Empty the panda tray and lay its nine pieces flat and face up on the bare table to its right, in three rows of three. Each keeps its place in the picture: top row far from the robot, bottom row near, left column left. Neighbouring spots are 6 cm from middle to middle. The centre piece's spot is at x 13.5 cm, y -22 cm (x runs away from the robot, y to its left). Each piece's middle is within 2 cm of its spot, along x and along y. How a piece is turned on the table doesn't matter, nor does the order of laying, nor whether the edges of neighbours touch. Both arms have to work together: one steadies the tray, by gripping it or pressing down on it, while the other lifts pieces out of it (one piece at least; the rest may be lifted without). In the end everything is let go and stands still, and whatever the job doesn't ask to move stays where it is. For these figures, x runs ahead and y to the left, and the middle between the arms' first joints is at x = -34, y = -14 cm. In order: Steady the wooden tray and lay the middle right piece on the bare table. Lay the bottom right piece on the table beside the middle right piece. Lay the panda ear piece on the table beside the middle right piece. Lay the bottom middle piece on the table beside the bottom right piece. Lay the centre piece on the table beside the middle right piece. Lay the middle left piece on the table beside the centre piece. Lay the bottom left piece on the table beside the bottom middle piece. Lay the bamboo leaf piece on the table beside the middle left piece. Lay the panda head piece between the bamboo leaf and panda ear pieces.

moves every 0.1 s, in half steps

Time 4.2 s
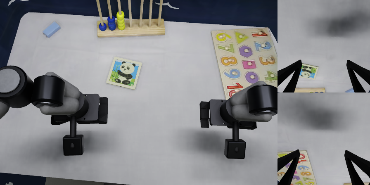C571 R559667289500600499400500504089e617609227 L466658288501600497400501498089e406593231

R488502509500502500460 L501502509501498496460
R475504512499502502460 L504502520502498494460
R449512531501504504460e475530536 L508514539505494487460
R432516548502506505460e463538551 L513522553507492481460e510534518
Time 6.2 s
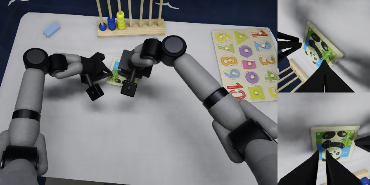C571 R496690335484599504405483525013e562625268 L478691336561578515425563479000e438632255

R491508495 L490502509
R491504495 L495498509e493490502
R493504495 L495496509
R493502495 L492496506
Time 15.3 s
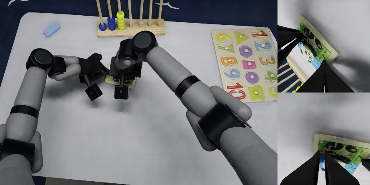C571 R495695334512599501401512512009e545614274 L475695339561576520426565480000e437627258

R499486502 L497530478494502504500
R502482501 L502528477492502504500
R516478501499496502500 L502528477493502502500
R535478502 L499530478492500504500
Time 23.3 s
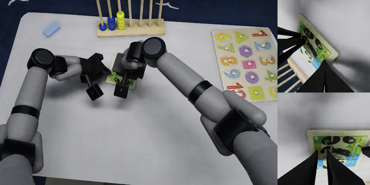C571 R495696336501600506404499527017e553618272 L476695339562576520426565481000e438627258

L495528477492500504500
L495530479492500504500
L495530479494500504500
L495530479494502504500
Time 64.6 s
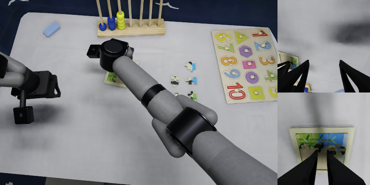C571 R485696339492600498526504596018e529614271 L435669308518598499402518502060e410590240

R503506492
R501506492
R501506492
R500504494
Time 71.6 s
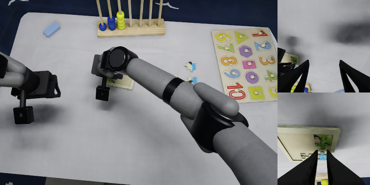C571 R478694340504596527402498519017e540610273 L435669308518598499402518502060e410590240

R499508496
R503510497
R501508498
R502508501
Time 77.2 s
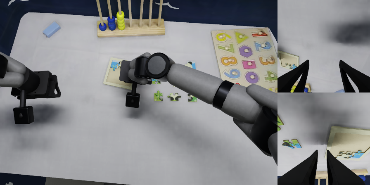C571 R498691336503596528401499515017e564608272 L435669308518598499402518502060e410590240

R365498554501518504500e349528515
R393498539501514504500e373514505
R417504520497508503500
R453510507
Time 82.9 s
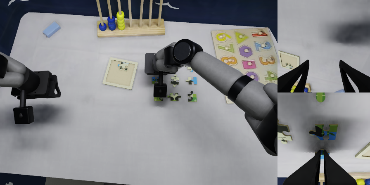C571 R519695344499596528400498502006e571608271 L435669308518598499402518502060e410590240

hold
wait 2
R502500501500500500514
R502500501500500500513
R502500501500500500509
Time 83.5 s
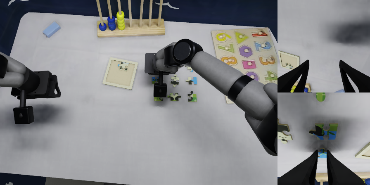C571 R519695344499596528400498502018e571608271 L435669308518598499402518502060e410590240

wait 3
R500496500
R500492500
R496486501497504501500
R494482500497508501500
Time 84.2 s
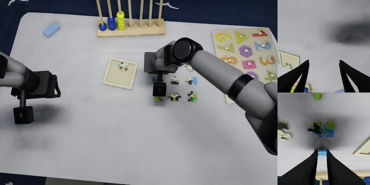C571 R518694344499596527400498503018e571607271 L435669308518598499402518502060e410590240

R485482501494522506500
R476480502490534511500
R463490504484554516500
R444500497480566521500
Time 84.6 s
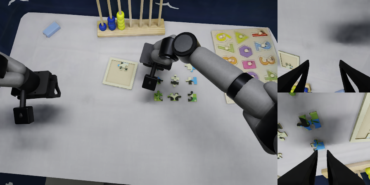C571 R515690346499598521406492533018e569609271 L435669308518598499402518502060e410590240

R422506494473580529500
R419506495470592532500
R412504497467598533500
R411508494465600532500
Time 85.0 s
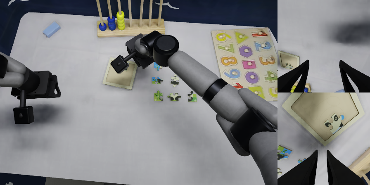C571 R501690348487599508450486586018e559617271 L435669308518598499402518502060e410590240

R413508493468594531500e416544492
R414504491470586532500e414534491
R427506490474570525500
R441508492478560520500
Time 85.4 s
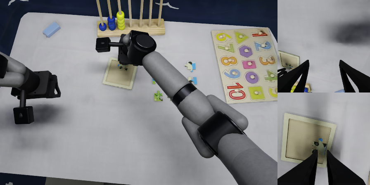C571 R488691347471596502507500600018e545622271 L435669308518598499402518502060e410590240

R455504497487542514500
R465504496492526512500
R480508495495512507500
R494514498497506503500
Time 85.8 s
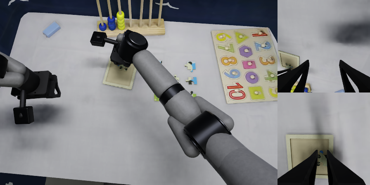C571 R482691347465594503523506597018e538621270 L435669308518598499402518502060e410590240

R499518497
R499514497
R496508499
R496504499
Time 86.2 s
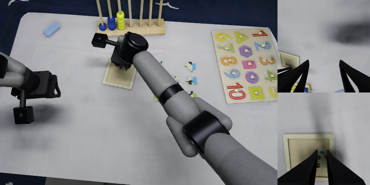C571 R482694347466594502524507597018e537621270 L435669308518598499402518502060e410590240

R496502499
hold
R496502499
R496502499
hold
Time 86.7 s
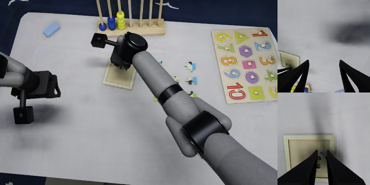C571 R482693347465594502524507597018e537621270 L435669308518598499402518502060e410590240

hold
hold
hold
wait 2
R503504497503494499500
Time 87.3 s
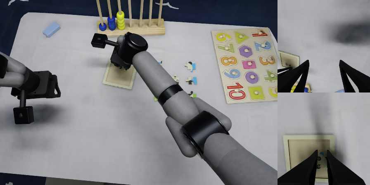C571 R482694346465594502524507597018e537621270 L435669308518598499402518502060e410590240

R507508492504486499500
R507512492503490499500
R509516493
R502512494
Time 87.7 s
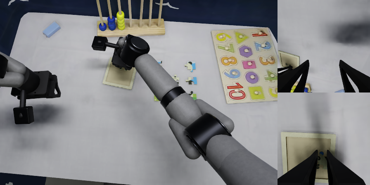C571 R483695346466594503519504598018e539623270 L435669308518598499402518502060e410590240

R501510496
R501504498
R501504496
R501506496
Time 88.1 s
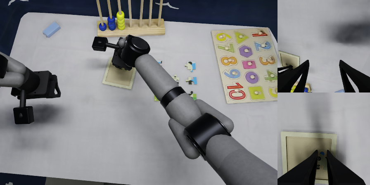C571 R483696346465594503519504598018e539623270 L435669308518598499402518502060e410590240

R503504497
R503504497
R501504496
hold
R501502498
R501504496
R501504498
hold
R501500498500500500488
R500500500500500500488
R499500502500500500495
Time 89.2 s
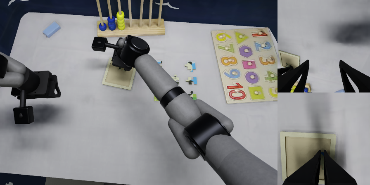C571 R482696346465594503519504598006e538623270 L435669308518598499402518502060e410590240

hold
R500496500
R500490500
R501480503502498501506
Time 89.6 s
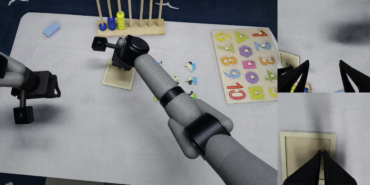C571 R482695346466594502519504598006e539623270 L435669308518598499402518502060e410590240

R506476502
R535478504502496501500
R563482503502494501500
R617492505503490499500
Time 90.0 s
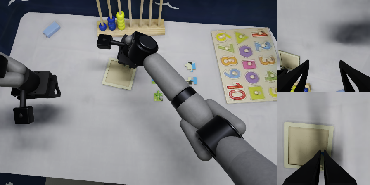C571 R490691346464593502514503599006e548625269 L435669308518598499402518502060e410590240

R652502502501488496500
R669508502503486497500
R665508500503484497500
R631504501503488499500
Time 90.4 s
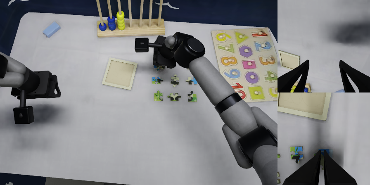C571 R520693346466594500505501600006e569628264 L435669308518598499402518502060e410590240

R597502502503492499500
R542504500502494501500
R511506500
R497504503
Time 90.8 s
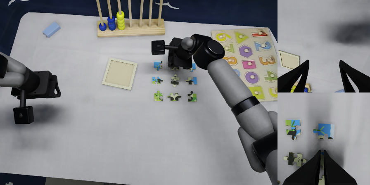C571 R530695346467594499501501600006e576628262 L435669308518598499402518502060e410590240

R496504505
R496498505
R493492508
R494492506
R494492506
R495492507
R495492507
R495492507
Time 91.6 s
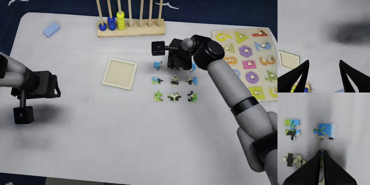C571 R530696346467594499501501600006e575628262 L435669308518598499402518502060e410590240

R496494505
R497496503
hold
hold
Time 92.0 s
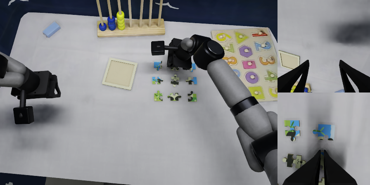C571 R529696346466594499501501600006e575628262 L435669308518598499402518502060e410590240

R502498501500500500515
R502500501500500500515
R500500500500500500510
hold
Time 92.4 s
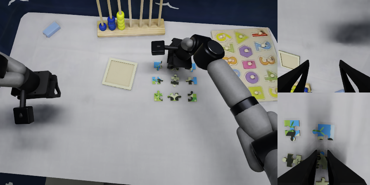C571 R529696346466594499501501600019e575628262 L435669308518598499402518502060e410590240

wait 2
R500484500
R500466500
R512432483500500489500
R529412466499500478500
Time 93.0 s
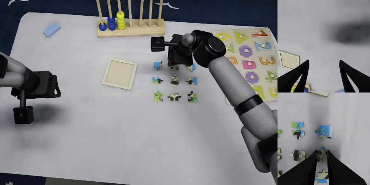C571 R530687345470595501502500600019e579625262 L435669308518598499402518502060e410590240

R544404446499500466500
R559406434499502455500
R556428441497502459500e551396505
R546442459500502468500e535398510
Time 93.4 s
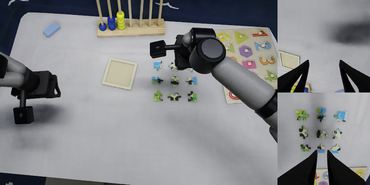C571 R537670333494600499501501600019e589612262 L435669308518598499402518502060e410590240

R533466484502502482500
R516484497502502494500
R505504493
R505506493
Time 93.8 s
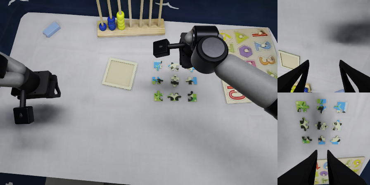C571 R540666332499600501502499600019e591605262 L435669308518598499402518502060e410590240

R505506493
R504506495
R502504494
R501502496
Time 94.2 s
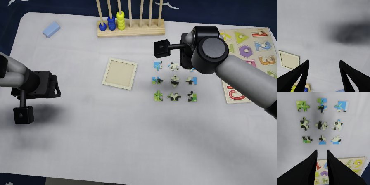C571 R540667332499600501502499600019e591605262 L435669308518598499402518502060e410590240

hold
hold
hold
hold
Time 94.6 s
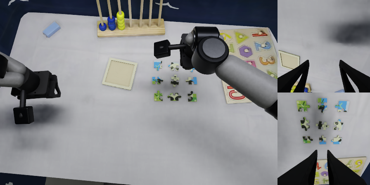C571 R540667332499600500502500600019e591605262 L435669308518598499402518502060e410590240

hold
hold
hold
hold
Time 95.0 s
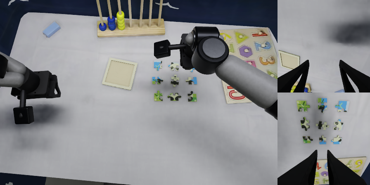C571 R540667332499600500502500600019e591605262 L435669308518598499402518502060e410590240

hold
hold
hold
hold
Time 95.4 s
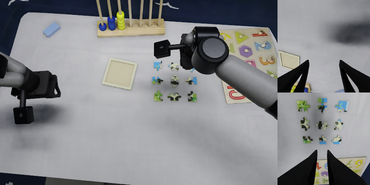C571 R540667332499600500502500600019e591605262 L435669308518598499402518502060e410590240

done
